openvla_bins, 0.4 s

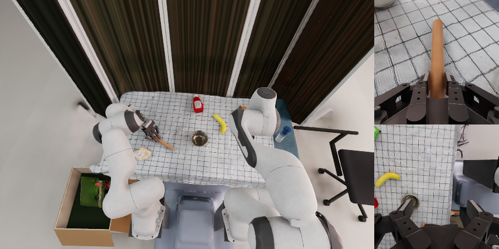R 292 49 1048, 0 51 86, -5 86 -51, 85. L -223 108 1566, 55 68 48, -55 73 -40, 23. Camera 1440, -1 -50 -87

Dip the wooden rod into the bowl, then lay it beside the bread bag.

128 128 128 128 128 128 255 128 128 128 128 128 128 15
